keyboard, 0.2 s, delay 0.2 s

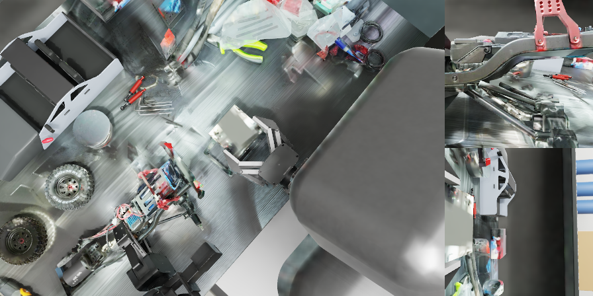R 33 793 181, -76 3 65, 65 0 76, 82. L -190 838 -8, -58 31 75, 33 94 -13, 35. Camera 898, 0 98 19, 100 0 0

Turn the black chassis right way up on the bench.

R> j1 x42 L> w1 x35
